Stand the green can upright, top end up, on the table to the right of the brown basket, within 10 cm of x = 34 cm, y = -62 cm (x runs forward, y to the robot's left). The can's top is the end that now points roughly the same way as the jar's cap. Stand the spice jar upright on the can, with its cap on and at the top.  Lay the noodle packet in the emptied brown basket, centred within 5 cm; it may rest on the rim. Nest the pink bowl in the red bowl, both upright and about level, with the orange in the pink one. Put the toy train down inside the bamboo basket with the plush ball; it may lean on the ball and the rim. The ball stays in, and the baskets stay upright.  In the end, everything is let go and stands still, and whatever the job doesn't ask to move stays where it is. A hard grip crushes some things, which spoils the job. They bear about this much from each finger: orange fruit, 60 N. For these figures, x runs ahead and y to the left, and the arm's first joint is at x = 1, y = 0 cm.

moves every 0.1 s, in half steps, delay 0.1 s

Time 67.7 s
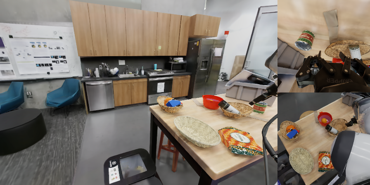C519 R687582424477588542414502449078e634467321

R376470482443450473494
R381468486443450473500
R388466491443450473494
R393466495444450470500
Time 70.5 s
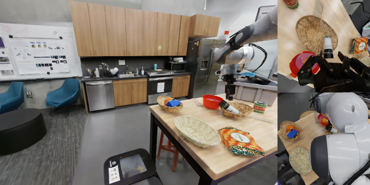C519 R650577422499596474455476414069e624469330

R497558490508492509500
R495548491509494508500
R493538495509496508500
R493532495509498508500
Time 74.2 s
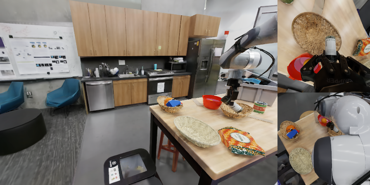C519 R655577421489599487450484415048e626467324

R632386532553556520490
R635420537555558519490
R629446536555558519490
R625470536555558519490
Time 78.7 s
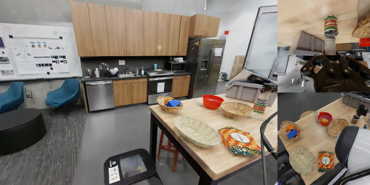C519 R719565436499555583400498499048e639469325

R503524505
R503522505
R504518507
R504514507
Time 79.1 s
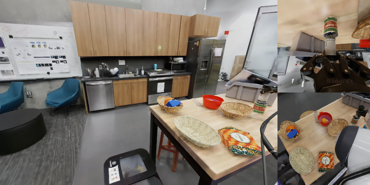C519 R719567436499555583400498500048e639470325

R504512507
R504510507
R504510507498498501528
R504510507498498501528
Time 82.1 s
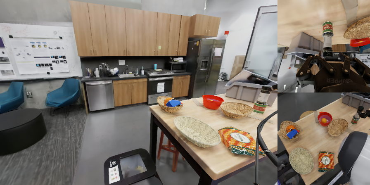C519 R714558422484563576402494484076e637465315

R355526422461438516500
R359532424460436514490
R363532427457436513490
R366532432458438511482
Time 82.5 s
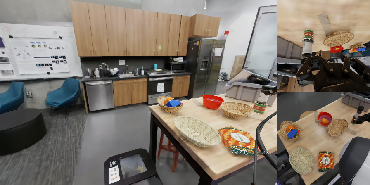C519 R693563410455574550414479454065e635464312

R367530438456438507491
R366534441455438505488
R366538441451438503500
R367542443450438501500
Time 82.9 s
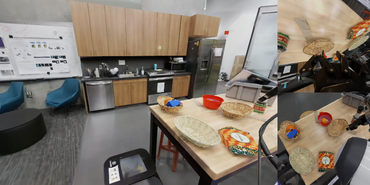C519 R671569399441580514434462436052e634464314

R369546442449438500500
R369550442449440495500
R371552441448442493500
R371556441448444491500
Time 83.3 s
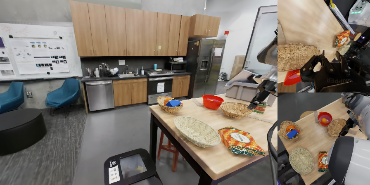C519 R651576389444578473455444431052e631466320

R372558438449446488500
R384554443455452487500
R396550445461458488500
R425536458472468491500
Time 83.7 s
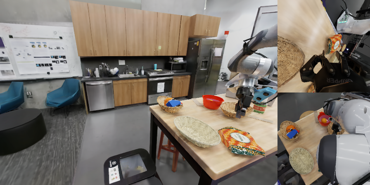C519 R632584381461570441469429437052e627468327

R451524468478478494500
R477510481489488497500
R491502489495496499500
R497496495
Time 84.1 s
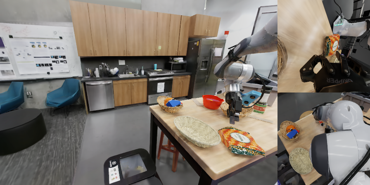C519 R626588377468566432472425440052e625470331

R498494497
R498496497
R498496497
R499496498
R497496499
R497496499
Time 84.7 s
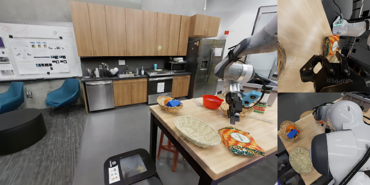C519 R626588377468565431472424441052e624470332

R496496500
R497496499
R498498501
hold
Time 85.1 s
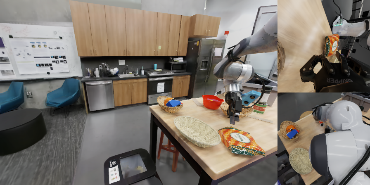C519 R625587377469566431472424441052e624470332

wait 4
R494522490
R491540480
R488554475500498500500
R486562476
R487558482
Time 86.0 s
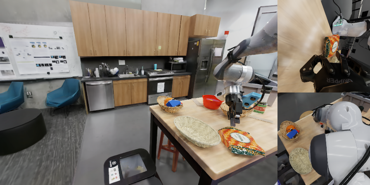C519 R624591373469565430472424442052e624470332

R488546484
R489534485
R489526485
R488522486
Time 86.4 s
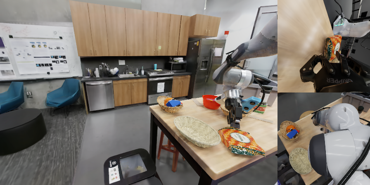C519 R623595370470564430472423442052e624470332

R488518486505500501500
R488516486506500503500
R487514485508500502500
R488512491508500502500
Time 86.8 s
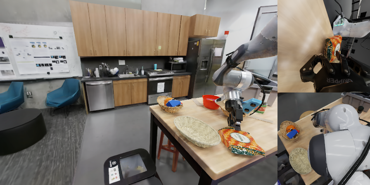C519 R623596368470564429472423443052e623470332

R488510495508500502500
R490510499506500503460
R491510501506500503460
R491512501506500503460
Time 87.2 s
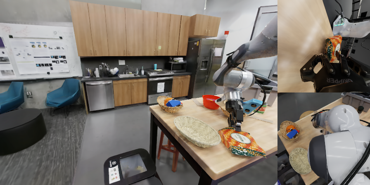C519 R622596367470564430472423442040e623469331

R491510501505500501460
R493506500504502502469
R494506501503502501469
R497506502503502501469
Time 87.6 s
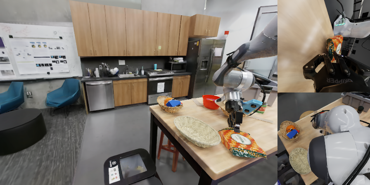C519 R621596367470565430473424441030e623469330

R499506503
R499506503
R502506503
R502506503
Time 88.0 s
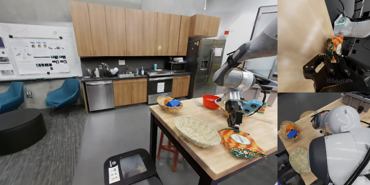C519 R621597367469566431473425440030e623469330

R502506503
R501504502
R501504502
R501504502
R501504502
R501504502
R503504501
R503504501
R503492501497500502490
R503478501492500502490
R501450506485492506490
R500420512475484510490
R497402527472464507490
R501400541470446504474
R502410552471428498475
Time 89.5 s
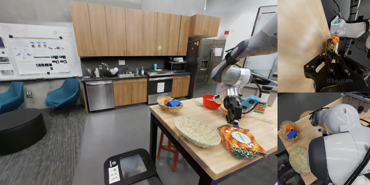C519 R619587369474559424484420443024e622470331

R502418559472420495476
R507430563474414494476
R511436567475414493490
R521444571479416491490
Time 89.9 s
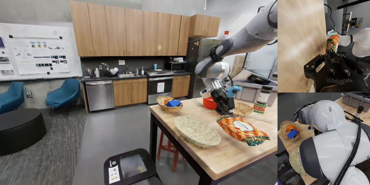C519 R617578376508554416507416446024e616473337

R526448573482416489490
R532454572485418490490
R534456571489418488490
R538460570490418487490
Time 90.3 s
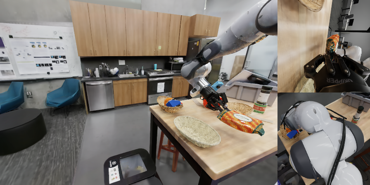C519 R618575385544552426528414457024e610475340

R543462570493418488490
R550470570497418490490
R556472565497418490490
R567470560498418492490
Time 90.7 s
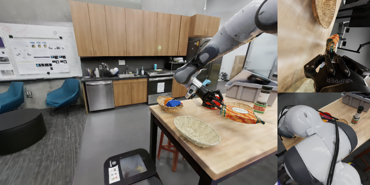C519 R623575396571550451542414473023e607474337

R573468557500418493490
R580466558501416495490
R587466558501416495490
R596468558501418497490
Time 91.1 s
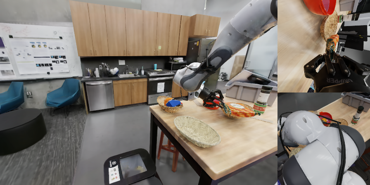C519 R631576407585551485551414492023e609469328

R605470557500418500490
R601470550500428500490
R592468544502436499490
R569466532501452497490
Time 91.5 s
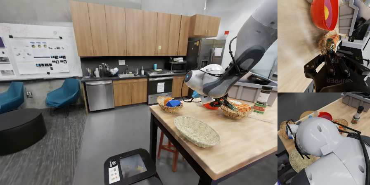C519 R644577416581555519554417513023e613464317

R550466527502466496490
R533466520503480494490
R523466519502488492490
R519466517504494491490
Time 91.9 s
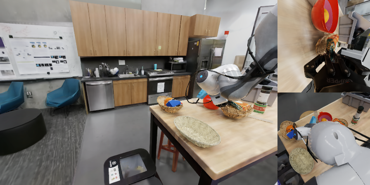C519 R647577417577557529553418520023e616462311

R520466518504496491490
R522466517504498491490
R523466519504498491490
R521470516504500491490
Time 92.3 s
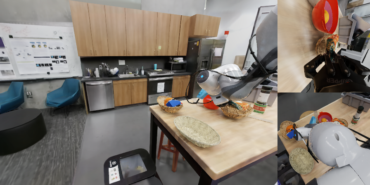C519 R648576418577556531552417521023e616462310

R516476512503502494490
R509484508
R504492507
R502498503
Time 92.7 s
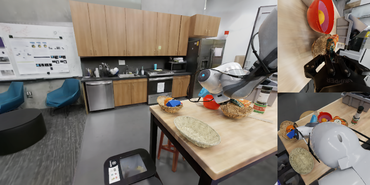C519 R650573419578554532550416519023e616461309

hold
R498504501
R497506502
R497506502
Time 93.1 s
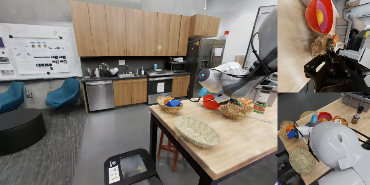C519 R650572419579553531550415519022e616461309

R497506502
R498504501
hold
hold
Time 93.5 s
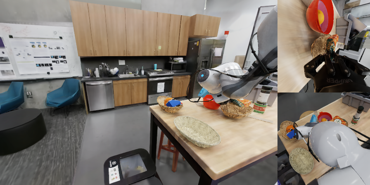C519 R650573419579553531550415520022e616462310

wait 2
R499514498502502499490
R501526497
R500534496502504496490
R499534498
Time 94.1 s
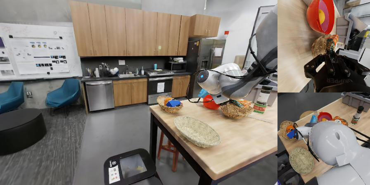C519 R650575419579553530549415519022e616462312

R498530501
R498524504
R499520505
R500516504
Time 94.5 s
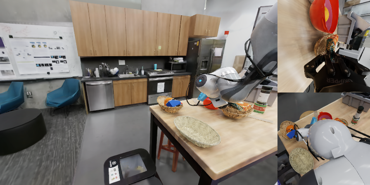C519 R650580418580552529549415519022e616463315

R499514503
R499514503
R499508503
R499504503
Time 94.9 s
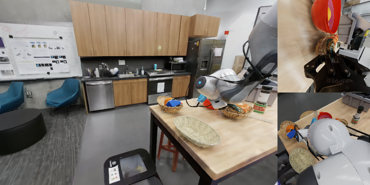C519 R650582418580552529549415519022e615463317

R499502503502500499518
R499500503502500499518
R498500501502500499518
R498502501503500501511
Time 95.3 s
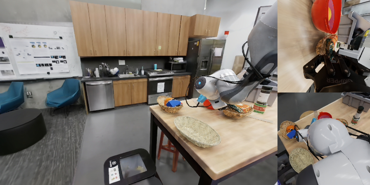C519 R650582419580552529548414519038e615464317

hold
hold
R499504498
hold
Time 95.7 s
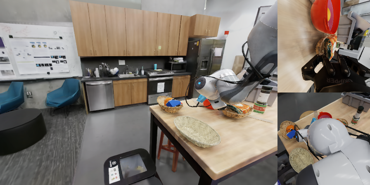C519 R650582419580551530548414518040e615464318

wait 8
R494496494
R487490494
R471474487
R457460478
R451428471
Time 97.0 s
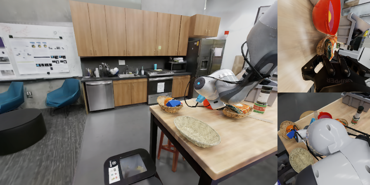C519 R648581419580552531548414518040e615463317

R448400466
R454372464
R462354462
R470360464
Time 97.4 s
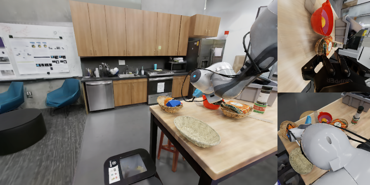C519 R640566418580551531548414516040e614461306

R474372464
R480406470494500501500
R485436474494500501500
R490466478492502502500
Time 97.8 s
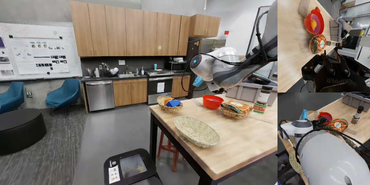C519 R637550416580550533548413515040e615460295

R492486482492502502500
R494494485492502502500
R494496485492502502500
R494496485492502502500
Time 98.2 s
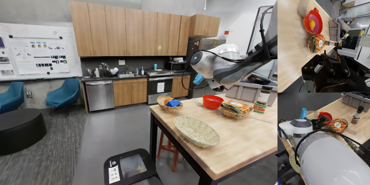C519 R637548415580550533548413516040e615460293

R494496485492502502500
R494494490
R497494495
R499494498
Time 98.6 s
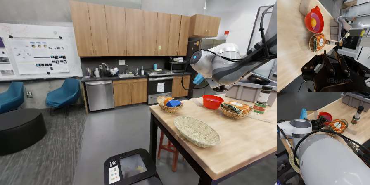C519 R636548413580551530548414518040e616460292

hold
hold
hold
hold
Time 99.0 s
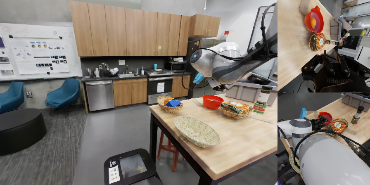C519 R636547413580552530549415518040e616460292

hold
hold
hold
hold
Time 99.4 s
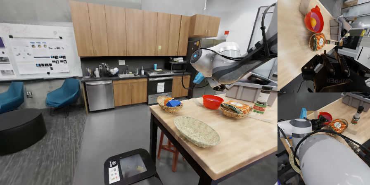C519 R636547413580552530549415518040e616460292

hold
hold
hold
hold
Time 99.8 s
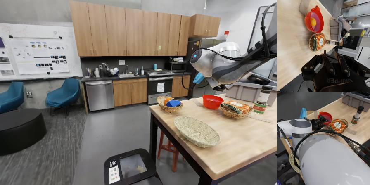C519 R636547413580552530549415518040e616460292

hold
hold
hold
hold
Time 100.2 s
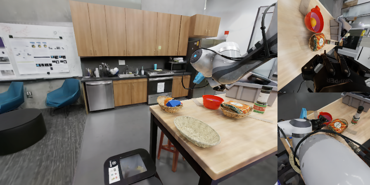C519 R636548413580552530549415518040e616460292

done
